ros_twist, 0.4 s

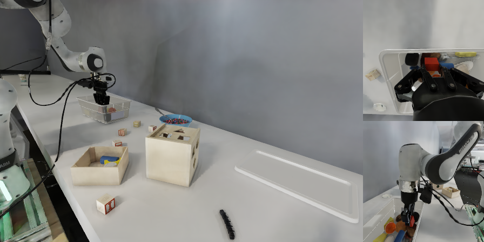R 471 313 64, 1 0 -100, -13 99 0, 40. Camera 59 -748 357, 68 66 -32, 70 -71 4

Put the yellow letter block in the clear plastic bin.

twist: {linear: {x: 0.000, y: 0.001, z: -0.002}, angular: {x: -0.01, y: -0.01, z: 0.01}}
gripper: {position: 0.051}
